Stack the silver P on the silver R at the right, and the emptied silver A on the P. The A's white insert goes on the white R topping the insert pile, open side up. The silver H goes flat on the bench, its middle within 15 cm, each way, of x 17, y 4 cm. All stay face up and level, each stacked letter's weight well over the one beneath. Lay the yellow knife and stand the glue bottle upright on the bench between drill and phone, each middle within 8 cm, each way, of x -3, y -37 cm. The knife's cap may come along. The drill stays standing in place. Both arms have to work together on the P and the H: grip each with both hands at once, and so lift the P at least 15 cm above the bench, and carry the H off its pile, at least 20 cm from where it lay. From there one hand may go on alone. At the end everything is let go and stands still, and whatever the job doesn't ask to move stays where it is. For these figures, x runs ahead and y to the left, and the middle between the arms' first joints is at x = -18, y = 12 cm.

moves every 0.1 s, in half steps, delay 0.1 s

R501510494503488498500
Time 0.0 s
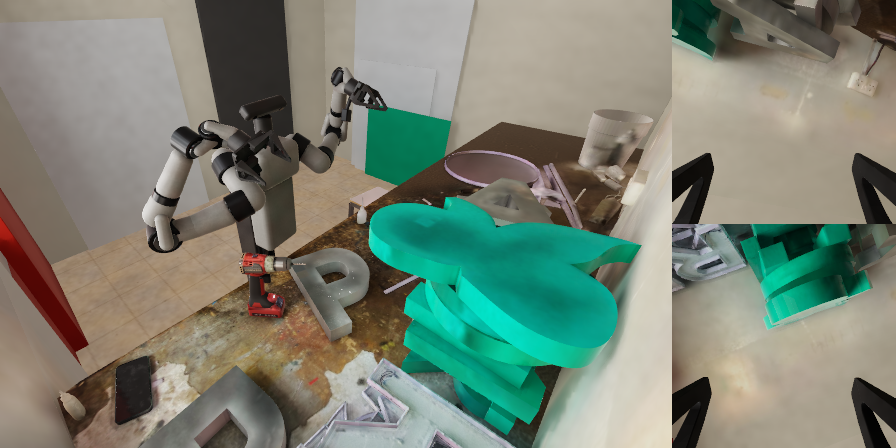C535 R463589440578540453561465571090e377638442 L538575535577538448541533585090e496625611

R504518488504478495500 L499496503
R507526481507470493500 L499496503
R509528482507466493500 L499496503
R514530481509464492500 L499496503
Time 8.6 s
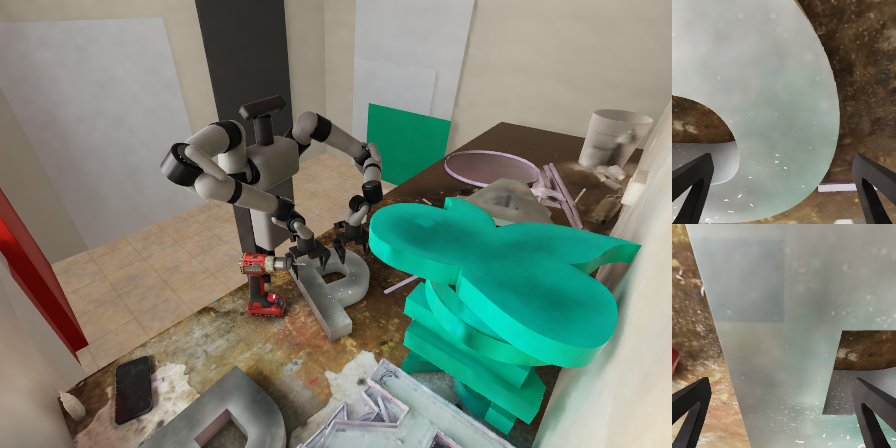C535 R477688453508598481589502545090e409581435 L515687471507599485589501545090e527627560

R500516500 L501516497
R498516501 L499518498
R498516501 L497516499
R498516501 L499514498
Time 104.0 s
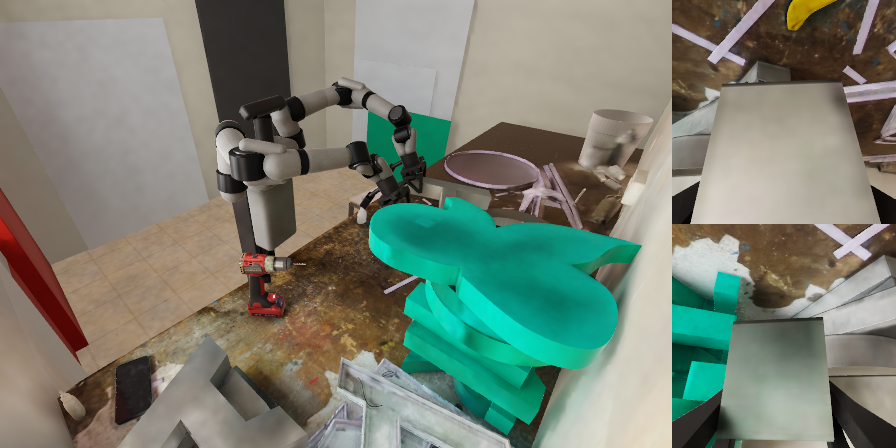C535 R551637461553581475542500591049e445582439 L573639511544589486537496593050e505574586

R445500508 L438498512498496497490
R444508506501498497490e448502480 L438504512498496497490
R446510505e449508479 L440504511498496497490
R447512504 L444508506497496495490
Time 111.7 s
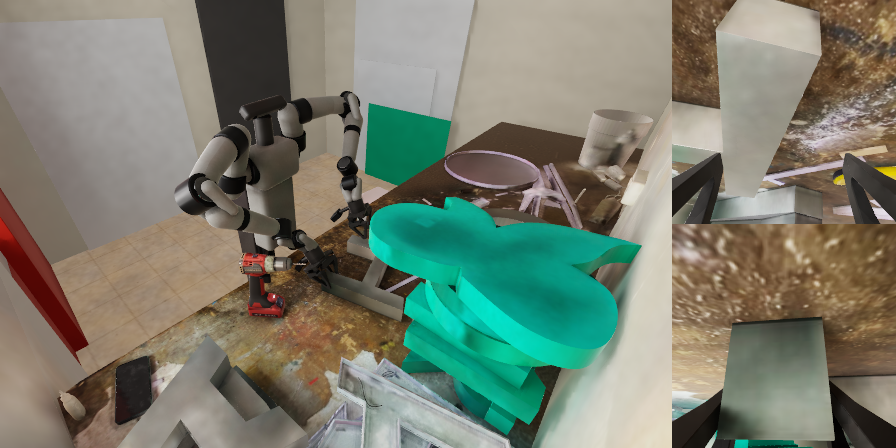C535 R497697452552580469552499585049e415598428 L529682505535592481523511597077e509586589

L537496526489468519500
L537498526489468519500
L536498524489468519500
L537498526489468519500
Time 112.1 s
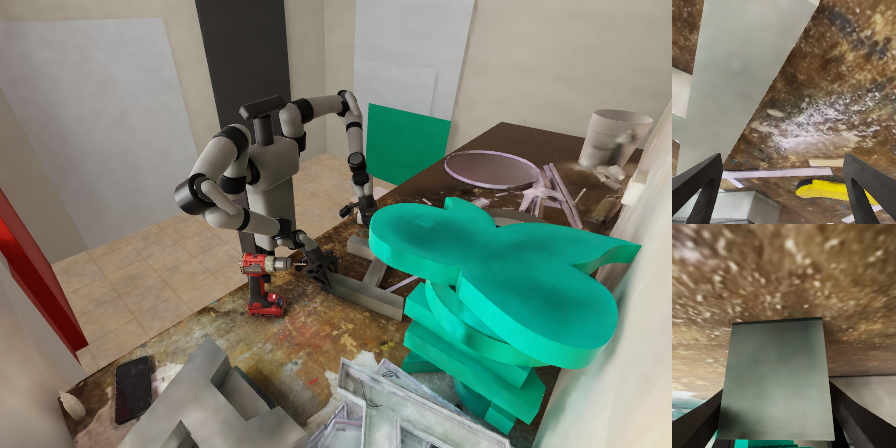C535 R497697452552580469552499585049e415598428 L536682510526595481498520598077e507586593

L536496524489468519500
L537498526489466519500
L536498524489468519500
L537500526489468519500
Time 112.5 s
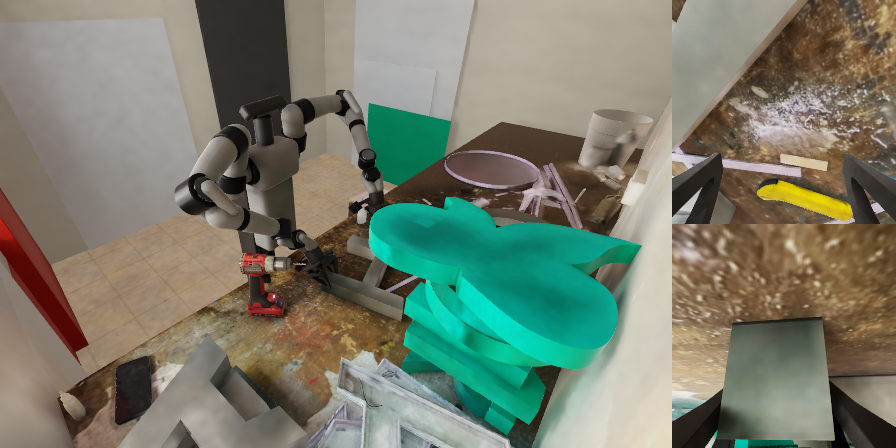C535 R497697452552580469552499585049e415598428 L542681514516597480472524593077e505586596

L537500526491466518500
L538500528491466518500
L539498526490466517500
L543500529490466517500
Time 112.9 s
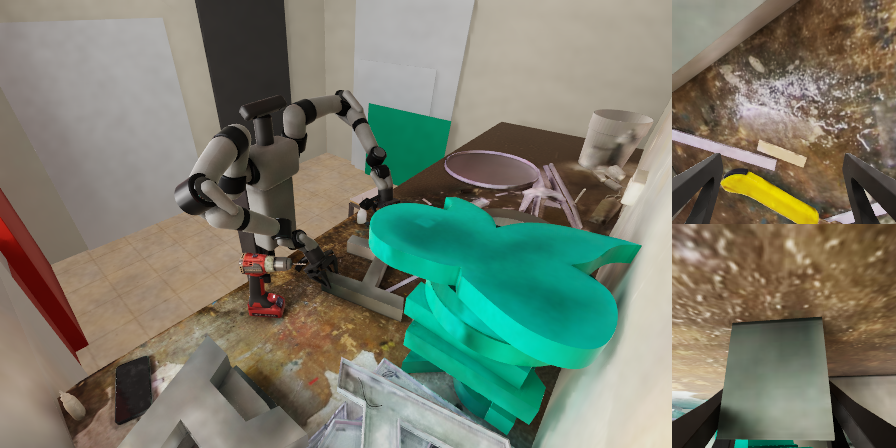C535 R497697452552580469552499585049e415598428 L549681519508597476448524582077e505587597

L541502528490466517500
L542502530492466517500
L542504530492466517500
L543504531494464516500
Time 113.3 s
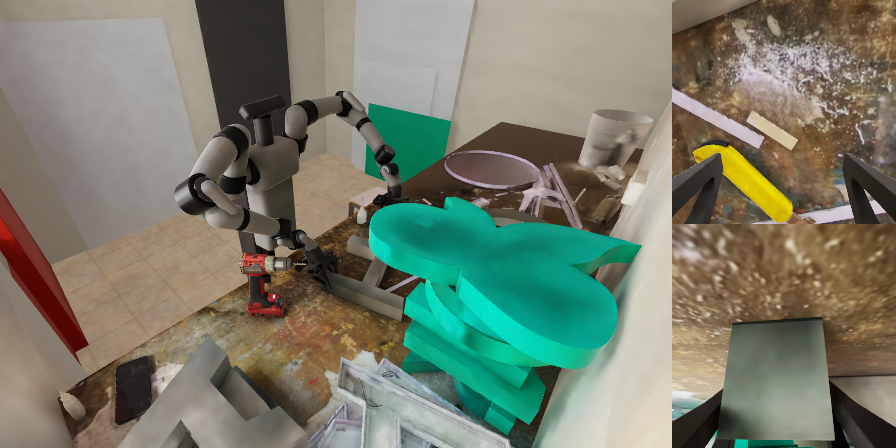C535 R497697452552580469552499585049e415598428 L557682524502596471427521565077e506588597

L539508536494464516500
L539508536494466516500
L540508538493466514500
L535510534493466514500e506516508
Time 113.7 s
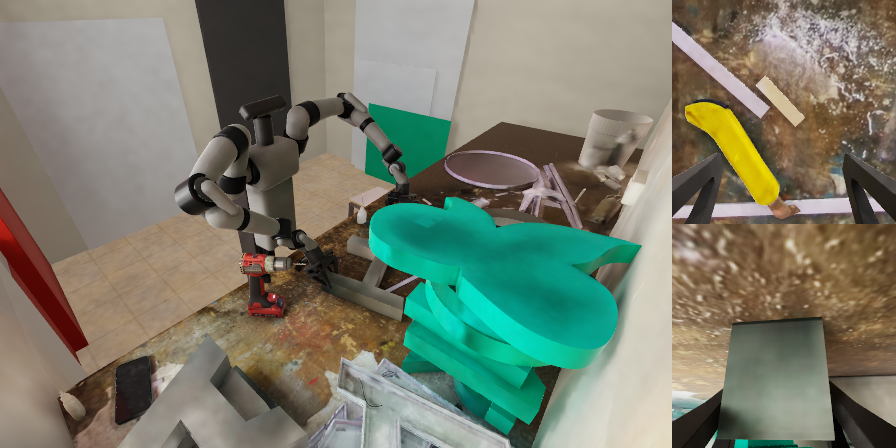C535 R497697452552580469552499585049e415598428 L565683530498594466412515545077e507590597

L531512532492468513500e506516508
L523518538495470513500
L519518535495470513500
L524512532492472510500
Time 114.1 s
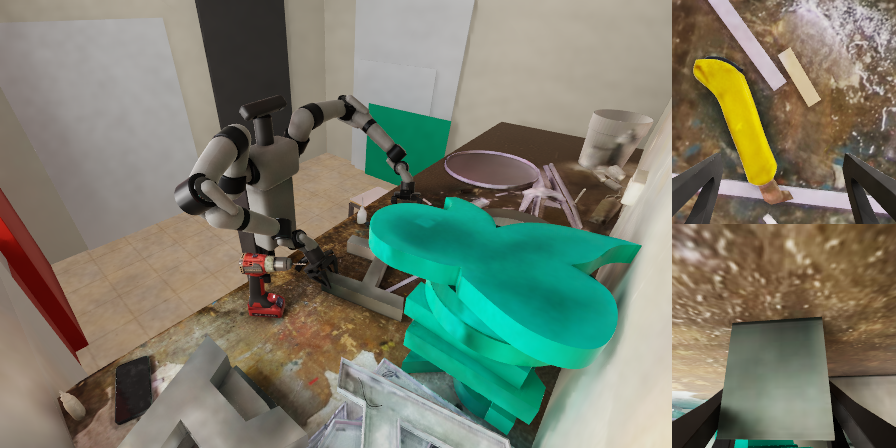C535 R497697452552580469552499585049e415598428 L570685536497592460403508524077e508592598

L527506525490474507500
L518504519494482502500
L514504517496484501500
L516502516494482502500
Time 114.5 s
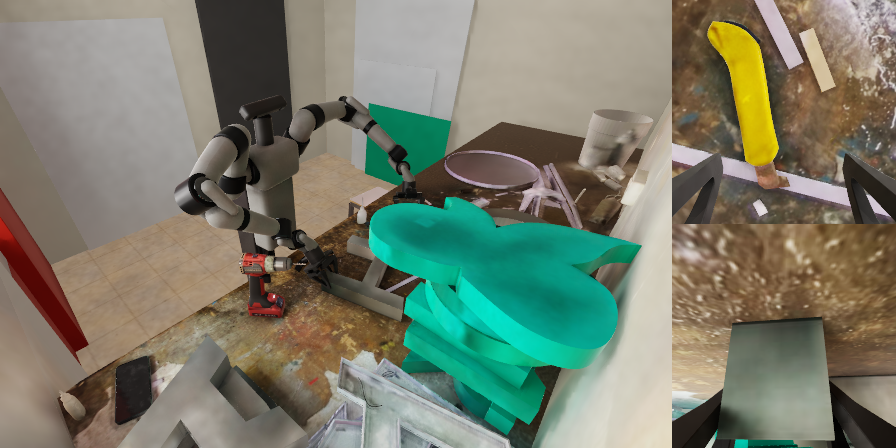C535 R497697452552580469552499585049e415598428 L574687540499589455400503509077e508593599

L515504519495484503500
L517502518496486501500
L514500514496488501500
L514502514496486501500
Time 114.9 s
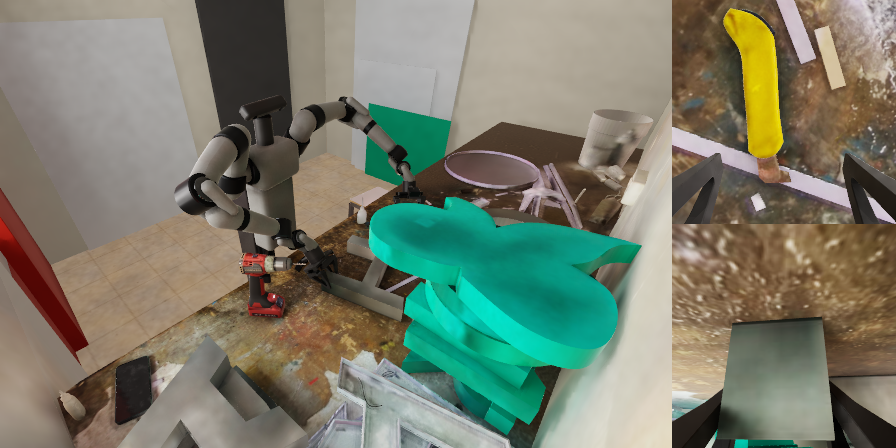C535 R497697452552580469552499585049e415598428 L575688542501588452400501500077e508594599

L513500513496488501500
L513500513496488501500
L513500515496488501500
L511500512496492498500
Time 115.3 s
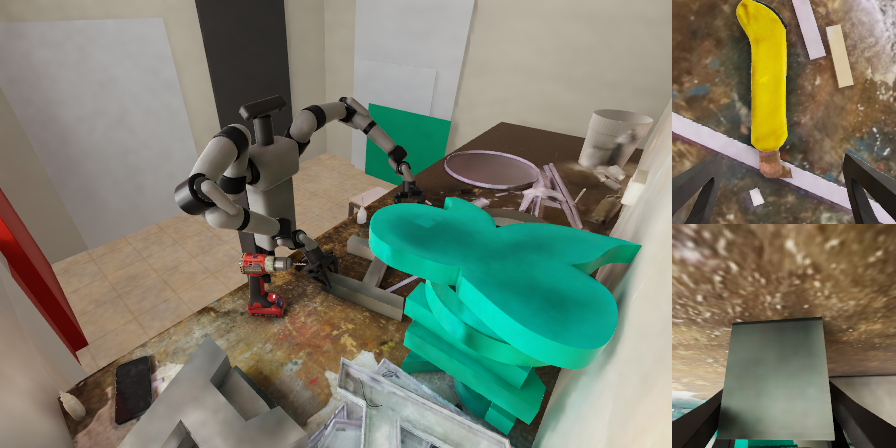C535 R497697452552580469552499585049e415598428 L576689544502586450400498493077e508594599

L509498506
L507496503
L507496503
L507496503
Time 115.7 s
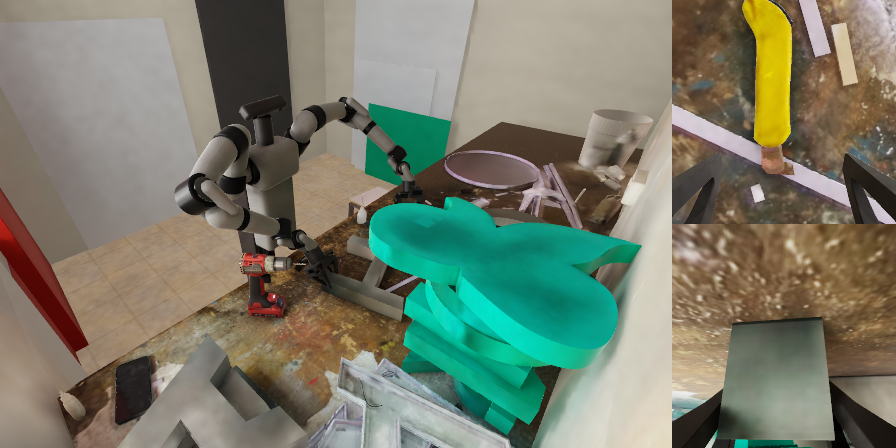C535 R497697452552580469552499585049e415598428 L577689545503586449400498491077e508594599

L507496503
L506498501
L504498502
hold
hold
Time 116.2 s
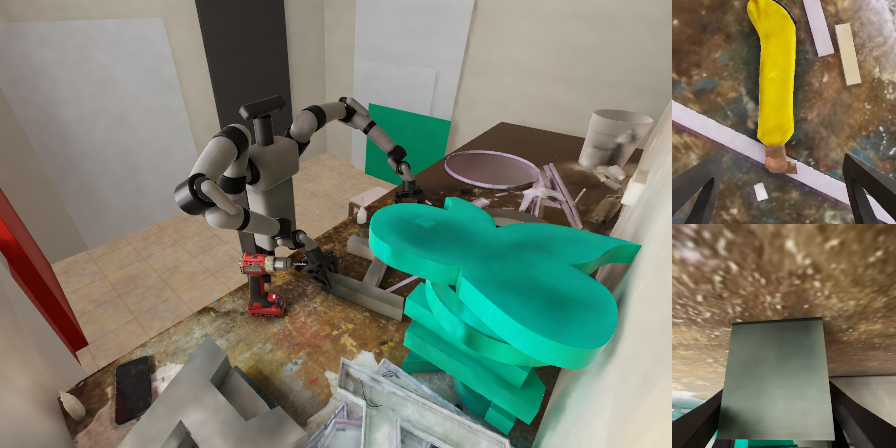C535 R497697452552580469552499585049e415598428 L577689545504586449401499490077e508594600

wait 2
L503504498497500499473
L507506493493502500473
L506510494493502500485
L501512490494504502500
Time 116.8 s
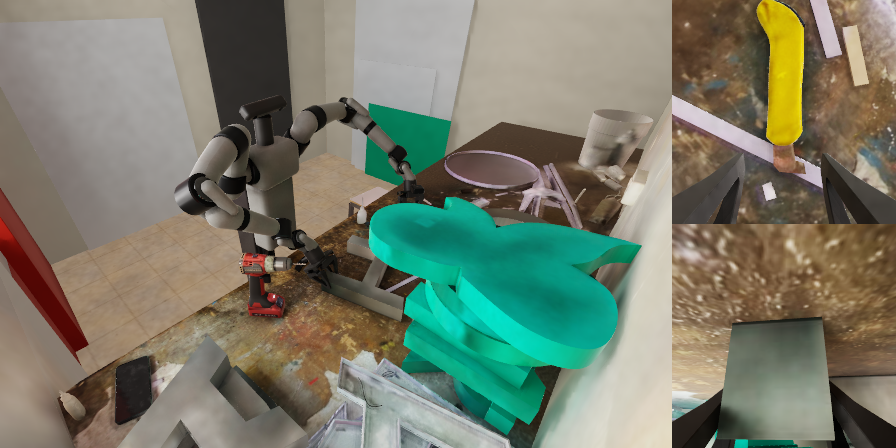C535 R497697452552580469552499585049e415598428 L579688546506584446401500489049e508595599

L497514485494504502500
L497512485494504502500
L497514488
L498514487
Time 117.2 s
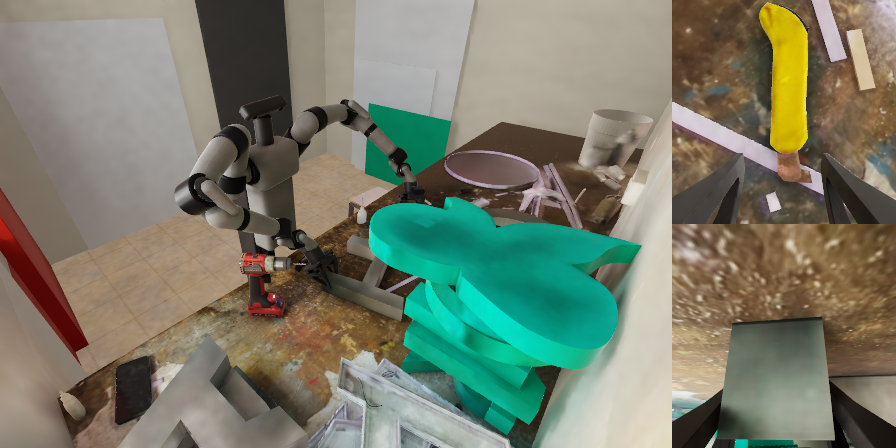C535 R497697452552580469552499585049e415598428 L580690545506582443400501491049e510597599

L497512485
L496512486
L497514488
L497514488
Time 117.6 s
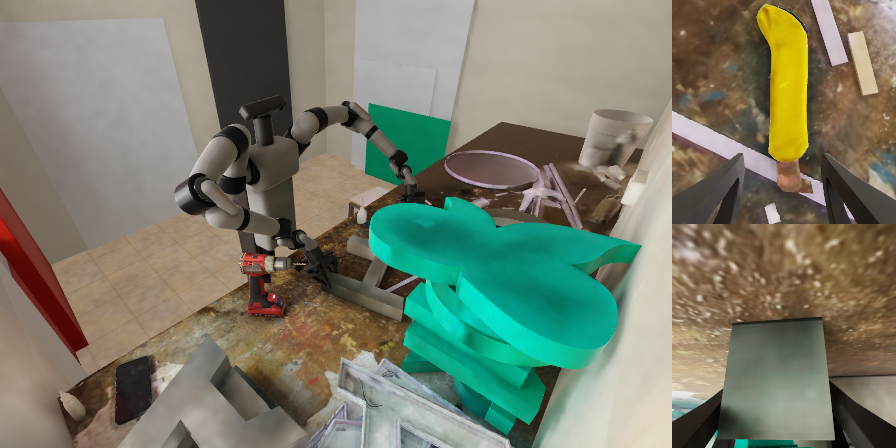C535 R497697452552580469552499585049e415598428 L580692543505582443400500491049e511598598

L497514488
L498514487
L498514489
L498514489
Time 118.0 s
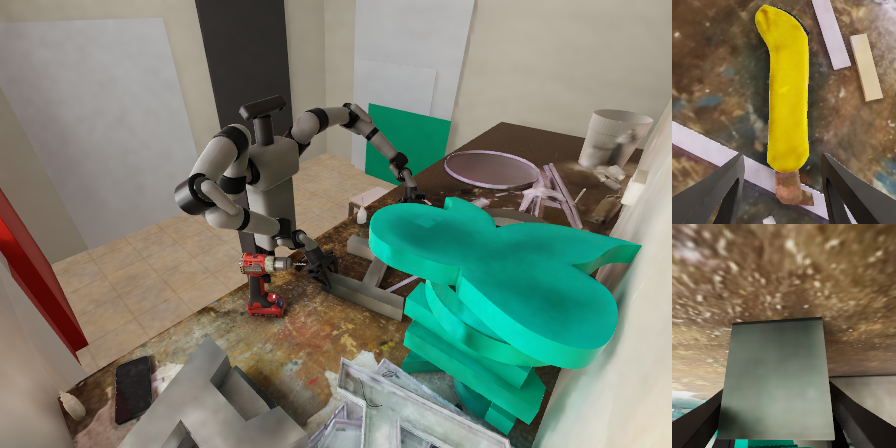C535 R497697452552580469552499585049e415598428 L580694541505582442400500491049e512599597

L498514489
L498514489
L497514488
L498514489
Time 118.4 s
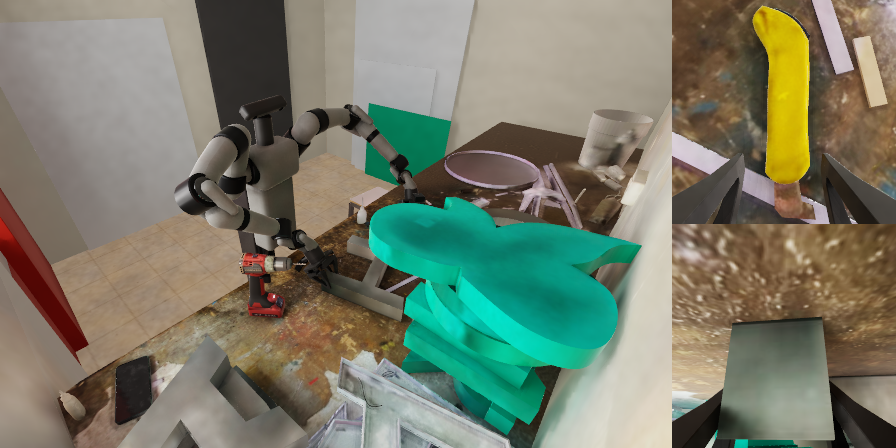C535 R497697452552580469552499585049e415598428 L580696540505581442400500491049e513601597

L498514489
L498514489
L498516489
L498514489
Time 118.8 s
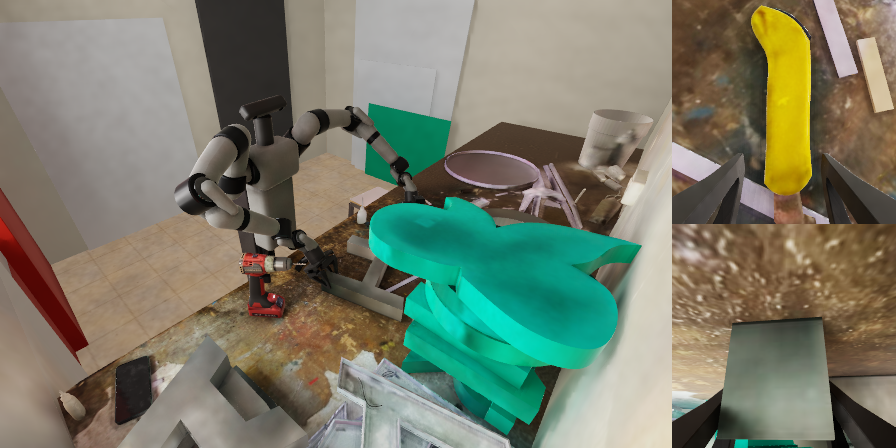C535 R497697452552580469552499585049e415598428 L580698538505581442400500491049e514602596

L497510492
L498506494
L498504497
L498504497
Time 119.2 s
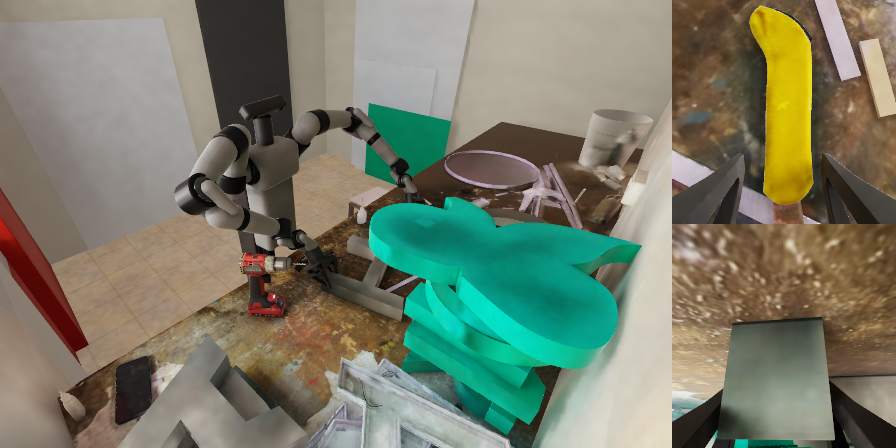C535 R497697452552580469552499585049e415598428 L580699538505581442400500491049e514603595

L498504497
L498504497
L496502498
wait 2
L500506500
L500510500
L499512498
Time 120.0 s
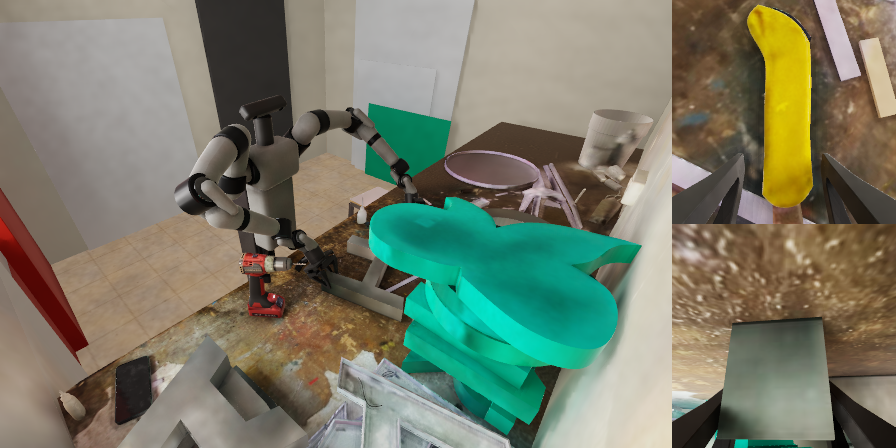C535 R497697452552580469552499585049e415598428 L580700537504582442400500492049e514604595

L499512498
L502506499
hold
hold
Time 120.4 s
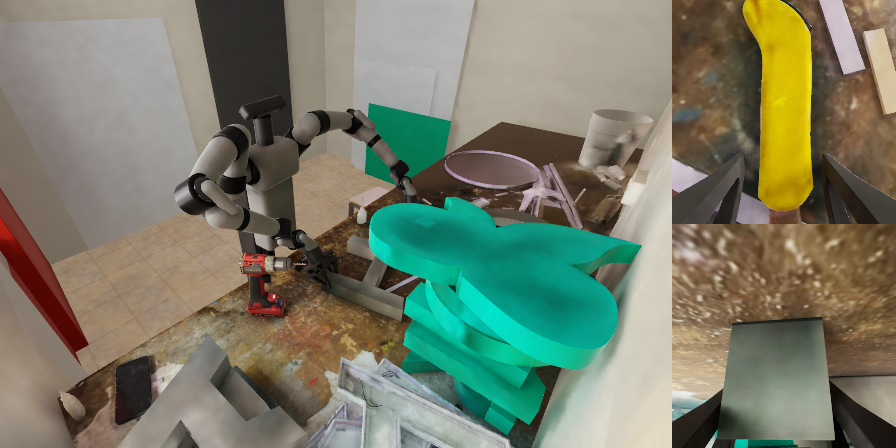C535 R497697452552580469552499585049e415598428 L580702538504582443400499491049e515605595

hold
hold
R500500500500500500529 L502500499498500501460
R500500500500500500529 L500500500498500501460
R502500499500500500525 L496500498498502501465
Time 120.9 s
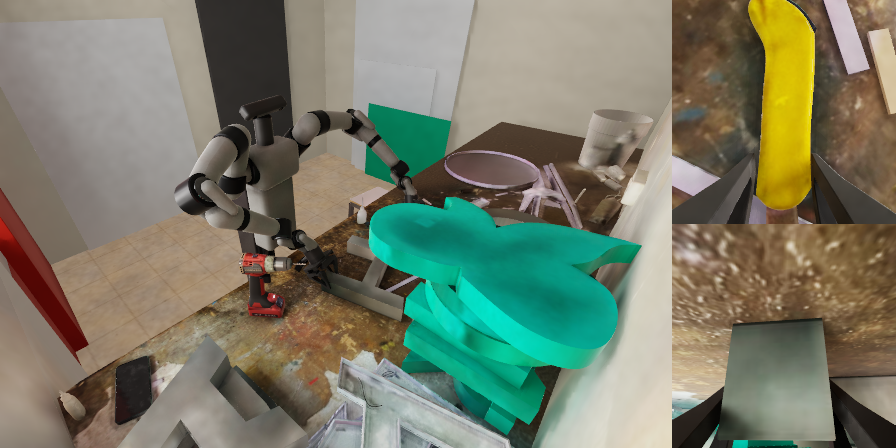C535 R497697452552580469552499586061e415598428 L581702538505582443400500491034e515605595

R508496497499500498506 L496500498500502500467
R506496498 L497500499500500500468
R506496501 L500500500500500500467
R506496501
R504486502
R501478502
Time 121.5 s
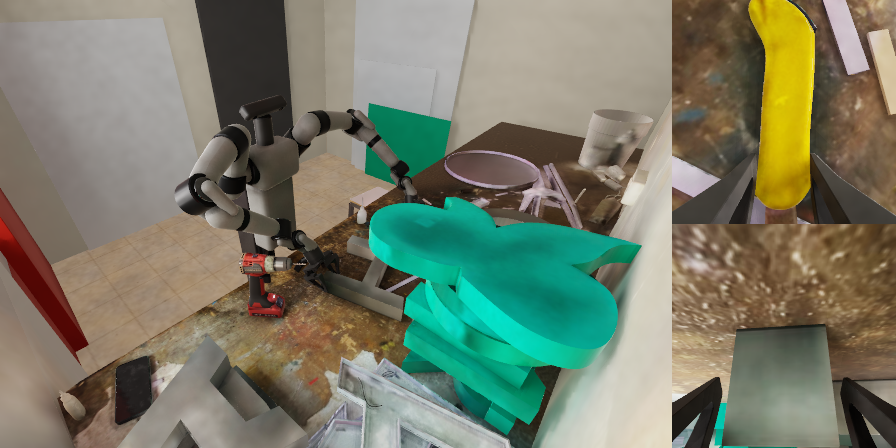C535 R496697452551580469552499586076e415597428 L581702538505582443400500491034e515605595

R496458505 L494486494500504500490
R494440499 L491472489500508500490
R496428501499496498500 L480458477498516501490
R495426503498488501500 L480448475499520498490
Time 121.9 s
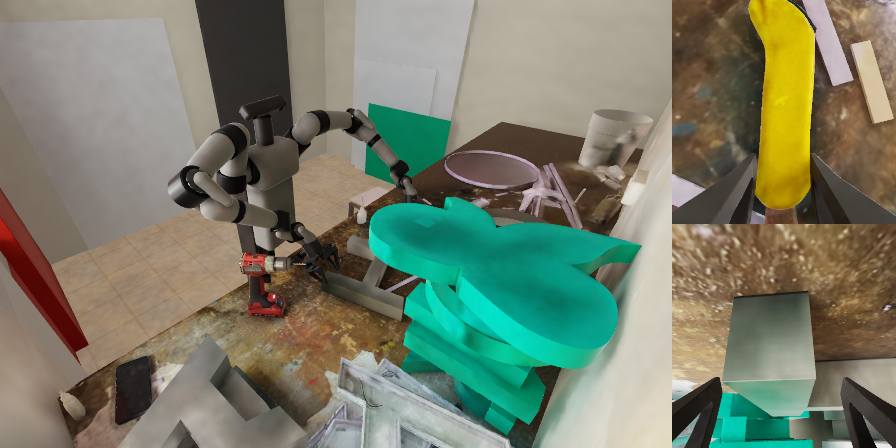C535 R495689454551581471551499586076e411592430 L578699535502581442400499496034e515604595

R499434510501476504500 L472448468502526499490
R507442517502466506500 L467448462502528499490
R505452518503464508500 L467448457499530498490
R505456518503464508500 L465452459500530500490
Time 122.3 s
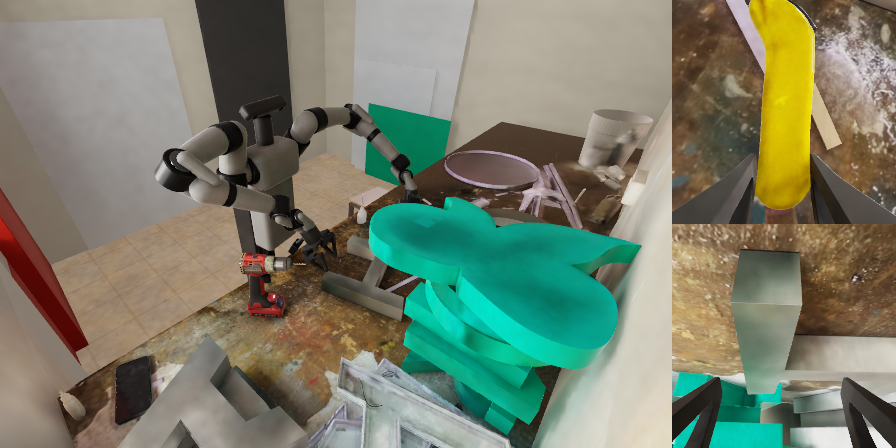C535 R495677457552584482533500594076e405584434 L572690528491581442401499514034e513599595

R506456516501464509500 L463454460500530500490
R508456516501464509500 L462452454499532498490
R513452520500462507500 L460454452499532498490
R517450525500462507500 L458456449499532498490
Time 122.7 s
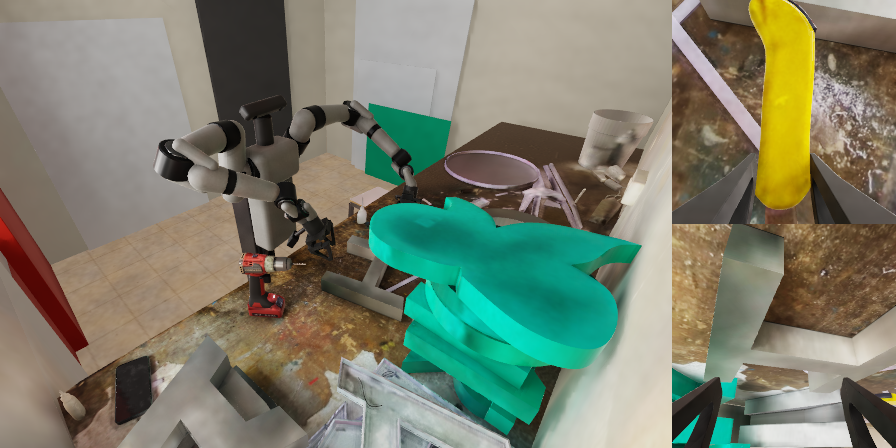C535 R496669461549587497507500600076e404579437 L565682521480582446406499534034e513596595

R521442524500464507500 L459458446499532498490e506504498
R526438521499466506500 L459458446499530498490e508508497
R531438520498468504500 L456466452500528500490
R529440522498470504500 L453476459502528503490
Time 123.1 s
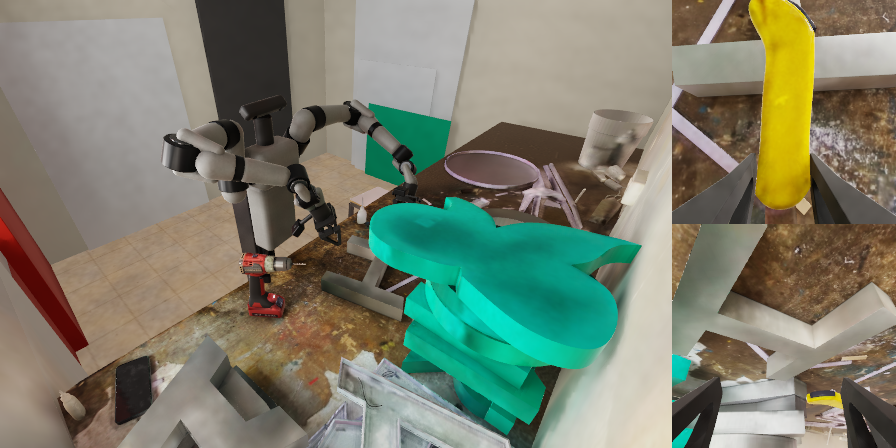C535 R501657466544589510482498598076e409575438 L557672509469581451416501554034e514596594

R527444518497474502500 L455468451501530502490
R523450516497476502500 L455460444499530498490
R515466512498482501500 L458462449499528498490
R510476508498488501500e513506491 L459468453499526498490
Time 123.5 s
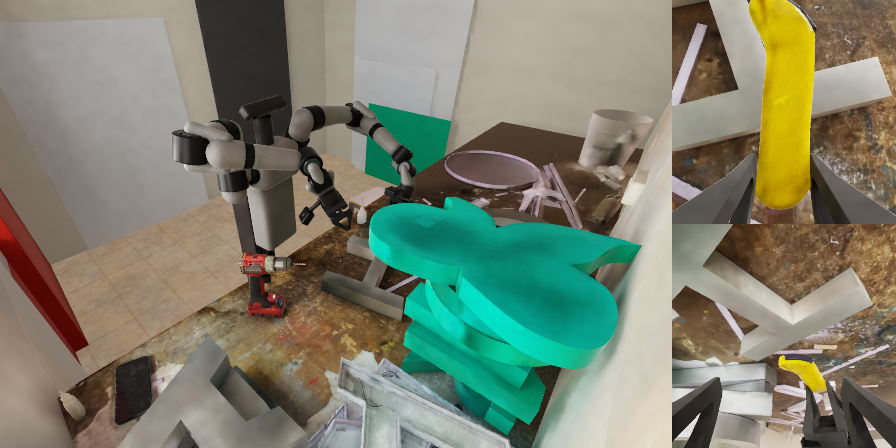C535 R506646470540590516464499593076e414572439 L548668501459581459428499570034e516597591

R504490502498494501500e506508491 L462472454499522498490
L461472456499522498490
R494510502 L464476461500520500490e515516483
R497504502 L467478465500518500490e515518483
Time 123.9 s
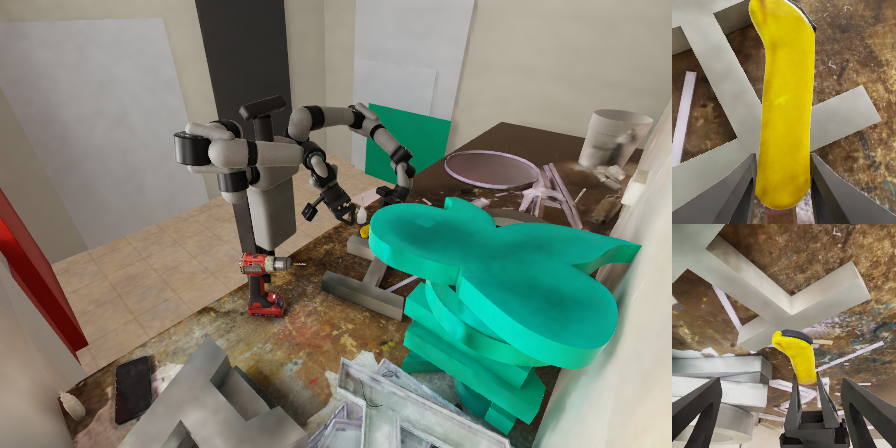C535 R508643470540590516461501592076e416572438 L540663493454581465440500580034e519598587

R497502502 L466486467500516500490
R497502502 L465494473501514502490
L469490472500514500490
L472488476502512499490
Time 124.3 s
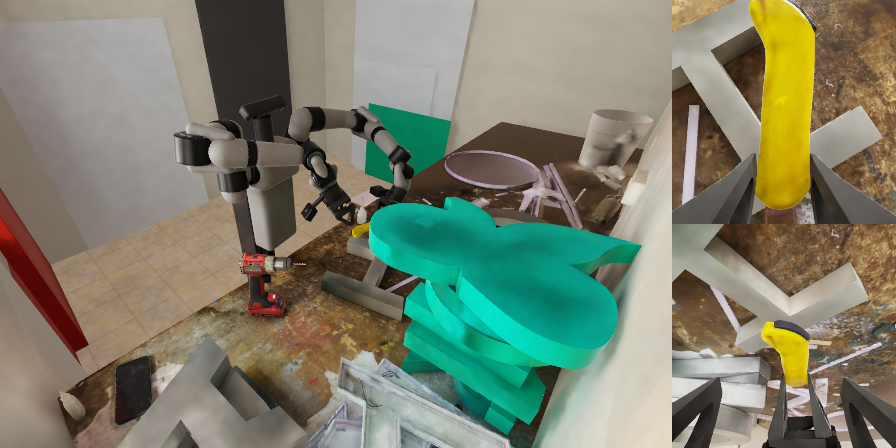C535 R507643470539590517461500592076e416572438 L534660486450581470448500585033e521600583

L473488477502512499490
L476488478500510500490
L484494487500506500490
L486494490500506500490
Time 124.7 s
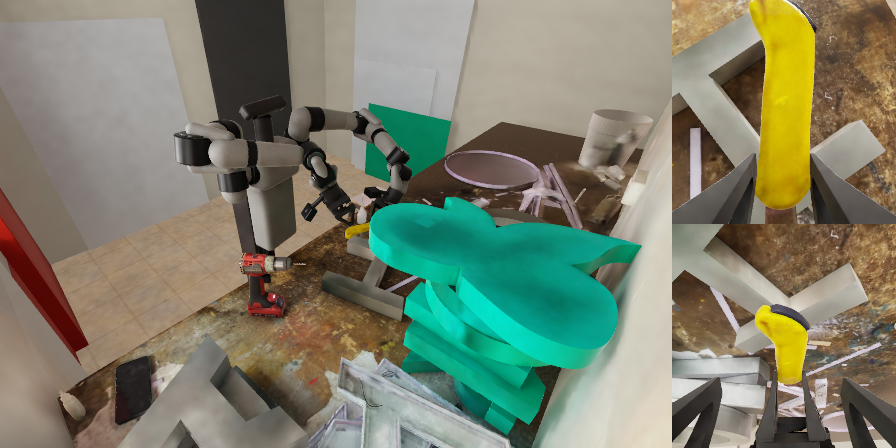C535 R507643470539590517461500592076e416573438 L530659482448581473454500589033e523601580

Re502508492 L488494489502506499490
Re502510492 L487494487502506499490
L490494492
R501500494 L492496496500504500490
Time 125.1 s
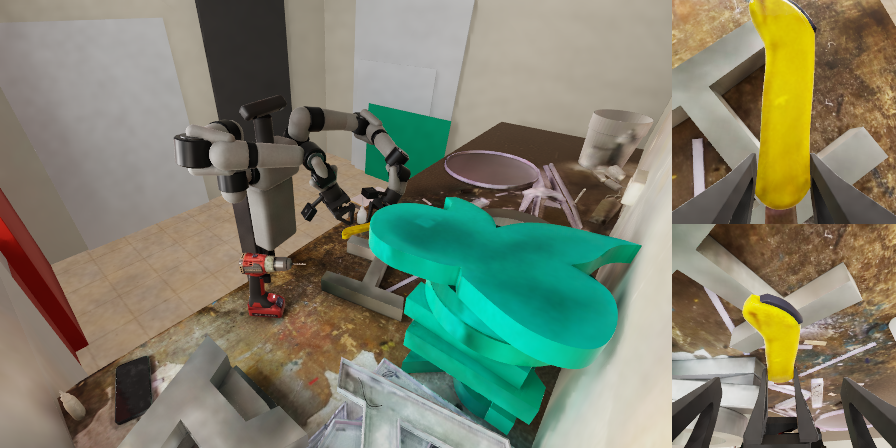C535 R507644471539590518460499591076e416573438 L528658480448581475456500590033e524602578

R502498496 L491496494
L487496492500504500490
L489496491500506500490
L492496496
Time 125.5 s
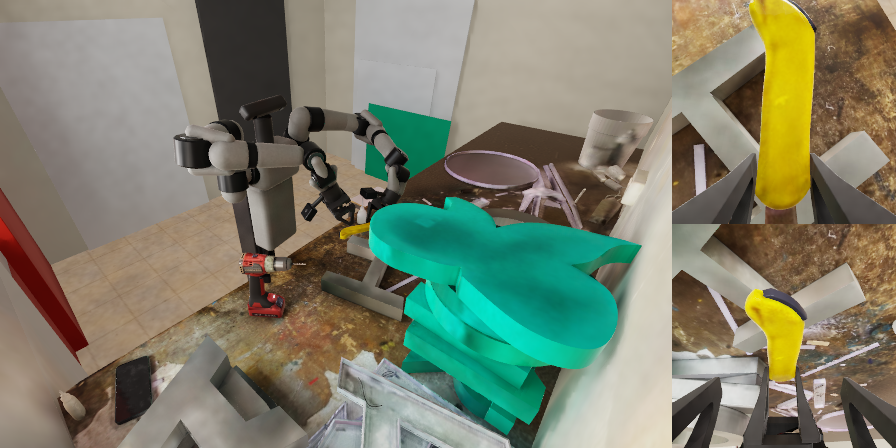C535 R507643471539590517460500592076e416573437 L526658479447581475458500591033e524602577

L496496498
hold
hold
R504516502498502508485
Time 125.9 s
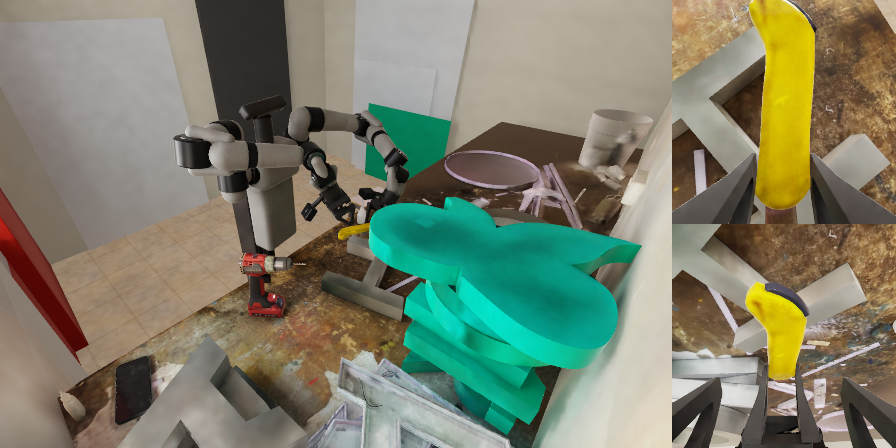C535 R507643471539590517460500592076e417574437 L525658478447581476459500591033e524602577

R506530506496506515485
R511536512498504511492
R509536513
R512532507
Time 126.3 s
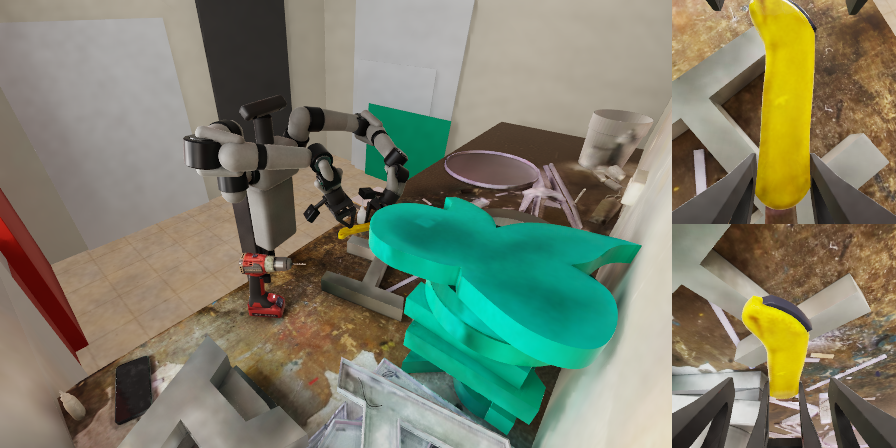C535 R508648471534593514463500593059e422574437 L525657478447581476460500591033e524602577

R512530504
R508520504
R507516503
R508516502
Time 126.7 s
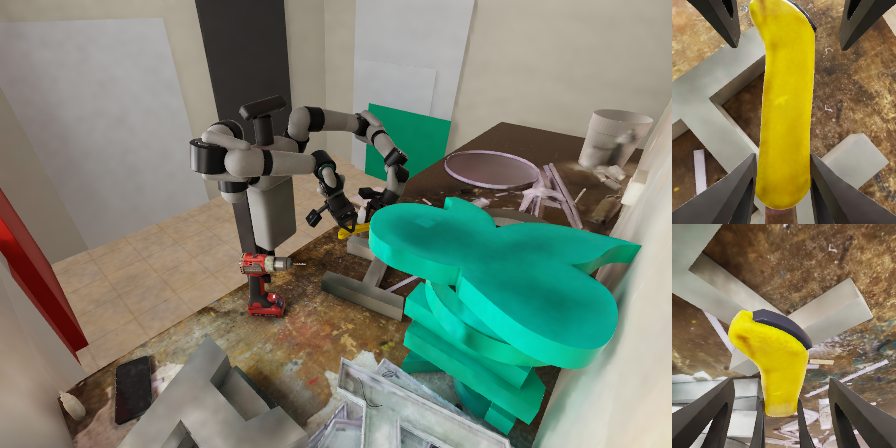C535 R509653472533593515463498593059e425577436 L525657478447581476460500592033e524602577

R508518502e512518489
R506512501e509516492
R505510504
R503512505
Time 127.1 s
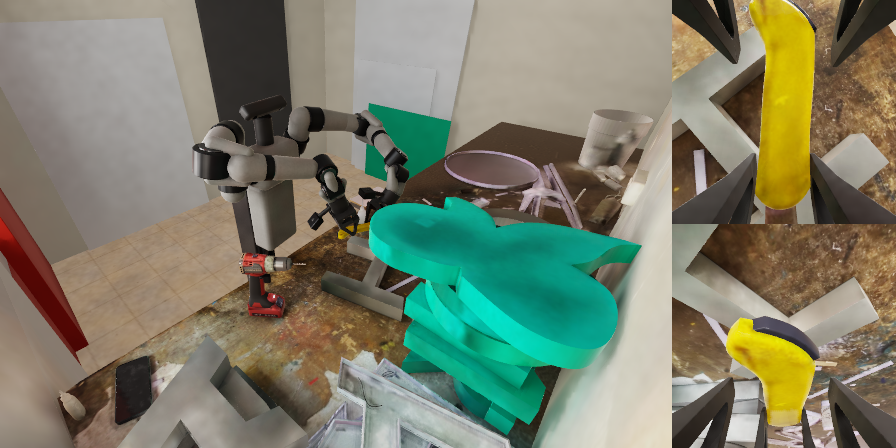C535 R511656472533593515464498593059e426579435 L525657478447581476460500592033e524602577

R506514506
R507512503
R504508502
R504506499
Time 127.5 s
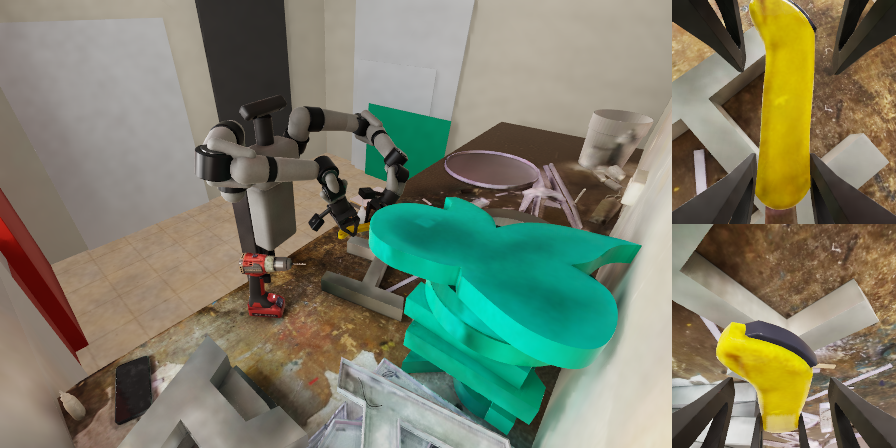C535 R511657473533593515463498593059e427580434 L525657478447581476460500592033e524602577

R503504501
R503504501
R503502501
hold
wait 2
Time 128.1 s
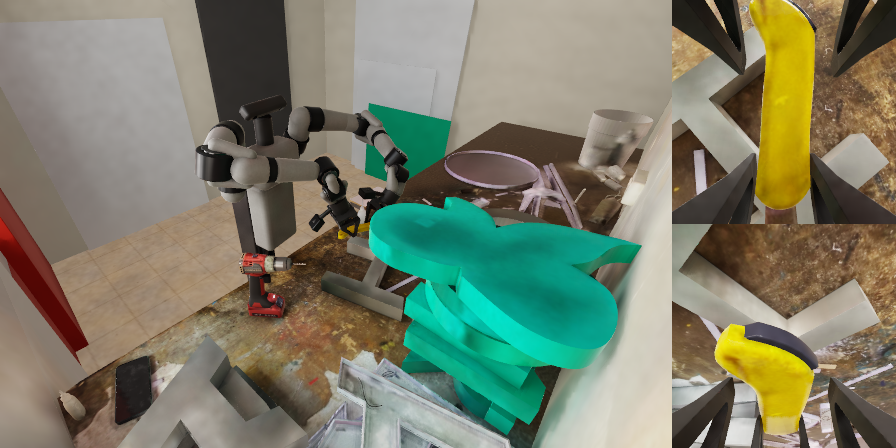C535 R511658473533593515463498593059e428580434 L525657478447581476460500592033e524602577

R502500499500500500460
R502500499500500500460
R498500501500500500460
R498500504500500500462
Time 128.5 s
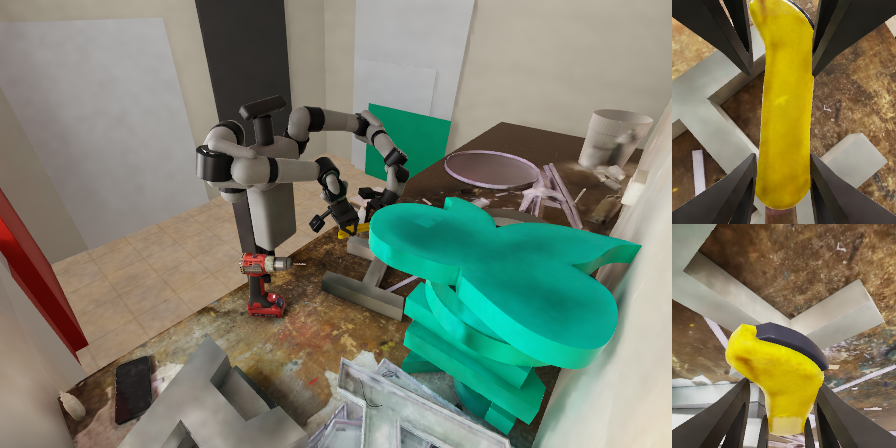C535 R512658472533593514463499593040e428580434 L525657479447581477460500592033e524602577

R499500503500500500462
R499500503500500500462
hold
hold
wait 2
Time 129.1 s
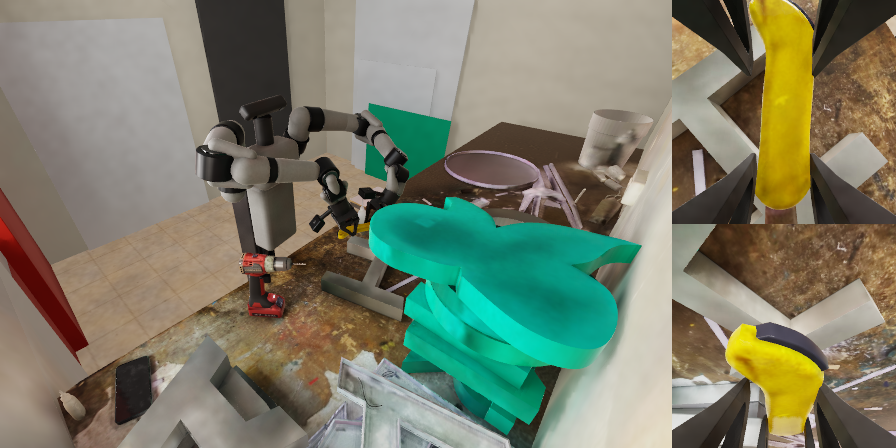C535 R512658472533593514463499593040e428580434 L525658479447581477460500592033e524602577

L500500500500498500518
L500500500500498500518
L502500499499498498516
hold
R502498496
